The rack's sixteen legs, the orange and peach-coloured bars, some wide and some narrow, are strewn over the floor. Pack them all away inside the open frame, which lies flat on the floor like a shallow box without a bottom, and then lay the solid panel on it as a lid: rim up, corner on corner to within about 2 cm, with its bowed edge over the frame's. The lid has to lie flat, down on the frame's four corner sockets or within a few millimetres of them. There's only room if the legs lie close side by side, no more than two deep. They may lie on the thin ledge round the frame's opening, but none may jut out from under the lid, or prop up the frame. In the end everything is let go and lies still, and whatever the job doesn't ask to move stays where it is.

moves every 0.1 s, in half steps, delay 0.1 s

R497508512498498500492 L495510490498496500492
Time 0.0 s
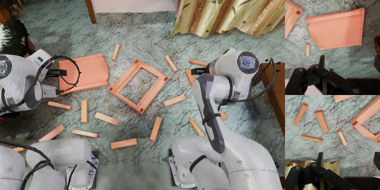C563 R577678373498587549400500497089e568637223 L399677369498586551400500496088e419637218

R496516524496498500492 L490518479496492500492
R492534547492494499492 L480534458490482499492
R486546569490490499500 L471546437486474499500
R486540565490490499500 L475534442488478501500
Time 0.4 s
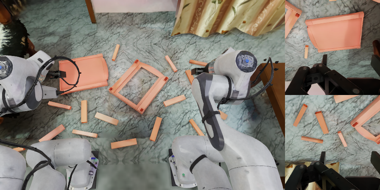C563 R577681375498588547400500497081e568634226 L398680367497588547400501492080e421637218

R486542573490490499500 L474534431490474501500
R487538579488488499500 L473534421488470501500
R487532579490488501500 L473536417488470501500
R486538587488488501500 L468536411486466501500
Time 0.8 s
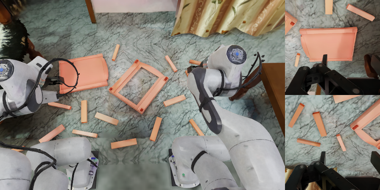C563 R576688382498590543400500494081e570626235 L394686361495591540402502482080e426639218

R484542593488488501500 L466536407486464501500
R484538587490488501500 L469530415488468501500
R484542591488488501500 L469528415488466501500
R484544593488488501500 L471526413486464501500
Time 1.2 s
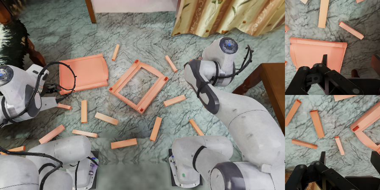C563 R574696393497593537401501489081e572616251 L390693348492595530406503466080e434644215

R485540585490488503500 L475524420488468501500
R482544589490488503500 L473520417488466499500
R482546593490488503500 L473518413486464499500
R483542585492490501500 L475516420488468499500
